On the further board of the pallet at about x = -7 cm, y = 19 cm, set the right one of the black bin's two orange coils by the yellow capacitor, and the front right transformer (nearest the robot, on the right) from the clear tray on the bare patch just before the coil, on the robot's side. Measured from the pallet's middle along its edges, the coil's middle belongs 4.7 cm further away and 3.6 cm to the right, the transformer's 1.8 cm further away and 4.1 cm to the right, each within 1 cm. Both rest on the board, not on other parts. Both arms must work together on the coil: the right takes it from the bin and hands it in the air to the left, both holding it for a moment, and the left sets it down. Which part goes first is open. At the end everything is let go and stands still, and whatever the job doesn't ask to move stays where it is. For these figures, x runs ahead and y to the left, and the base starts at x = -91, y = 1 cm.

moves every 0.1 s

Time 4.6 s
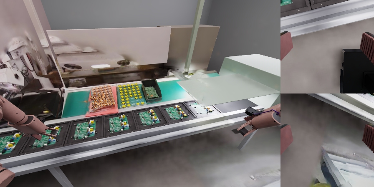C533 R609609348499586550582472550082e651585307 L385630347499596528600501500081e363605301 E500534

B519497507
B519497507
B519497507
B519497506
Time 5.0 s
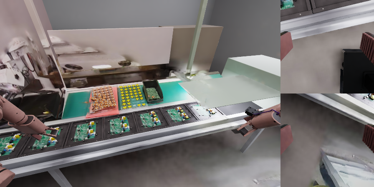C533 R609609348499586550582472550082e651585307 L385630347499596528600501500081e363605301 E500534

B519497506
B519498506
B519498506
B519498506
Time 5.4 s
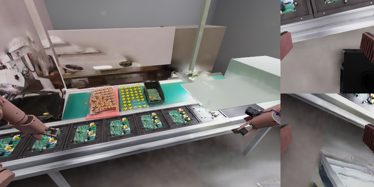C533 R609609348499586550582472550082e651585307 L385630347499596528600501500081e363605301 E500534

B519498507
B519497507
B519497507
B519497506
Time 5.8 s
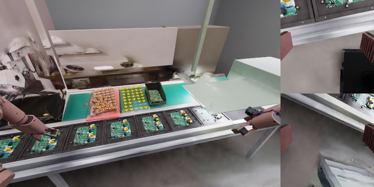C533 R609609348499586550582472550082e651585307 L385630347499596528600501500081e363605301 E500534

B519498506
B519498506
B519498506
B520498507
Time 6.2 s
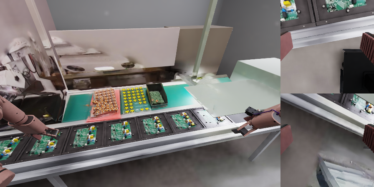C533 R609609348499586550582472550082e651585307 L385630347499596528600501500081e363605301 E500534

B520498507
B520498507
B519498506
B519498506
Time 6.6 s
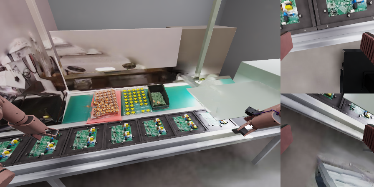C533 R609609348499586550582472550082e651585307 L385630347499596528600501500081e363605301 E500534

B519498506
B519498506
B519498506
B519499507
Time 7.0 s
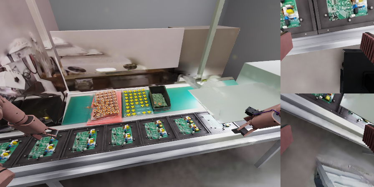C533 R609609348499586550582472550082e651585307 L385630347499596528600501500081e363605301 E500534

B519499507
B519499507
B519499506
B519499506
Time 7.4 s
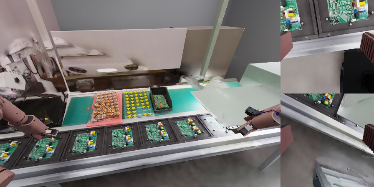C533 R609609348499586550582472550082e651585307 L385630347499596528600501500081e363605301 E500534

B519499506
B519499507
B520499507
B520499507
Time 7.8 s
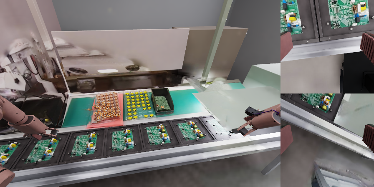C533 R609609348499586550582472550082e651585307 L385630347499596528600501500081e363605301 E500534

B520499506
B519499506
B519500506
B519500506
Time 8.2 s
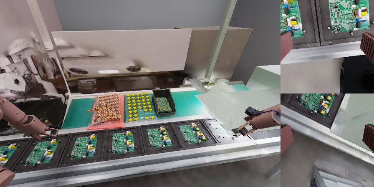C533 R609609348499586550582472550082e651585307 L385630347499596528600501500081e363605301 E500534

B519500507
B519499507
B519499506
B519499506
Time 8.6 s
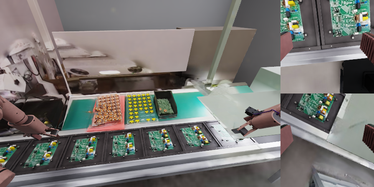C533 R609609348499586550582472550082e651585307 L385630347499596528600501500081e363605301 E500534

B520499506
B520499507
B520499507
B519499507
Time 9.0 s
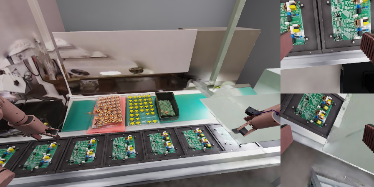C533 R609609348499586550582472550082e651585307 L385630347499596528600501500081e363605301 E500534

B519499506
B519499506
B519499506
B519499506
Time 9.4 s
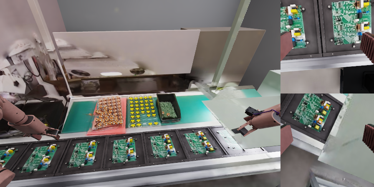C533 R609609348499586550582472550082e651585307 L385630347499596528600501500081e363605301 E500534

B519500507
B519500507
B520500506
B520499506
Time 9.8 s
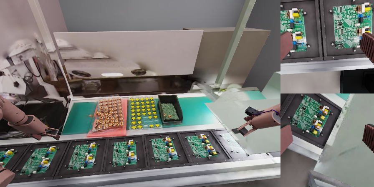C533 R609609348499586550582472550082e651585307 L385630347499596528600501500081e363605301 E500534

B520499506
B520499506
B519499507
B519499507
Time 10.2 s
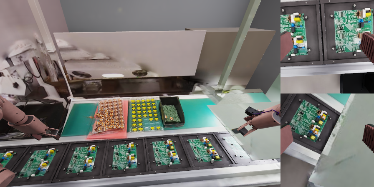C533 R609609348499586550582472550082e651585307 L385630347499596528600501500081e363605301 E500534

B519499507
B519499506
B519499506
B519499506
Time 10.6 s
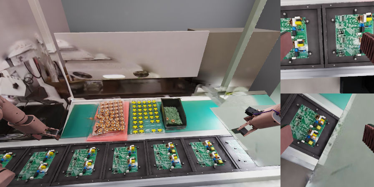C533 R609609348499586550582472550082e651585307 L385630347499596528600501500081e363605301 E500534

B519499506
B520499506
B520499507
B520499507
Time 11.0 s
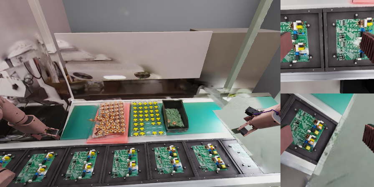C533 R609609348499586550582472550082e651585307 L385630347499596528600501500081e363605301 E500534

B520499506
B519500506
B519500506
B519500506
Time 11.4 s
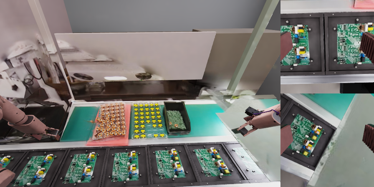C533 R609609348499586550582472550082e651585307 L385630347499596528600501500081e363605301 E500534

B519499507
B519499507
B519499507
B519499506
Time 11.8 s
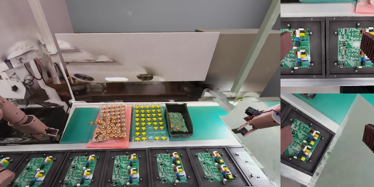C533 R609609348499586550582472550082e651585307 L385630347499596528600501500081e363605301 E500534

B520499506
B520499506
B520499507
B520499507
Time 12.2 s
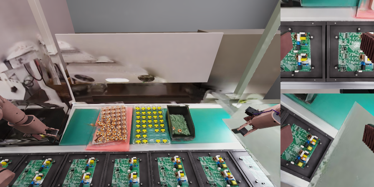C533 R609609348499586550582472550082e651585307 L385630347499596528600501500081e363605301 E500534

B519499507
B519499506
B519499506
B519499506
